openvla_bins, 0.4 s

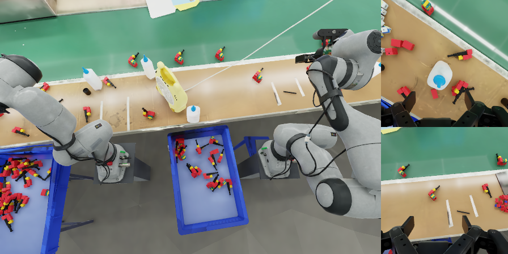R 537 -308 915, -2 -18 98, 100 -3 2, 89. L -1016 -227 1078, 1 30 95, 75 -63 19, 90. Camera 1179, 0 -32 -95

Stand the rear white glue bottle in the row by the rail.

128 128 128 128 128 128 254 128 128 128 128 128 128 255
